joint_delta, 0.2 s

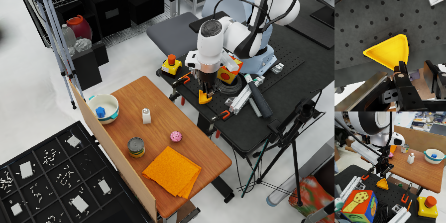R joints -1 -5 9 -168 3 157 14, 304 46 75, -11 2 -99, 17 99 1, 27. Camera 871 544 939, -34 -48 -81, -81 58 0

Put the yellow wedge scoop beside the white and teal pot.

R487527496501478529520501
